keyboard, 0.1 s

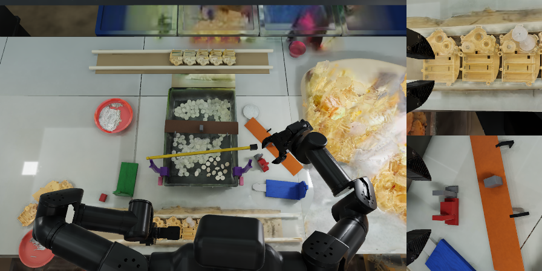R 309 1273 380, -23 97 -12, 50 0 -87, 72. L -210 1306 32, 0 100 0, -1 0 -100, 32. Camera 1389, 0 94 35, 100 0 0

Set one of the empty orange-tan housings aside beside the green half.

L> f2 x4
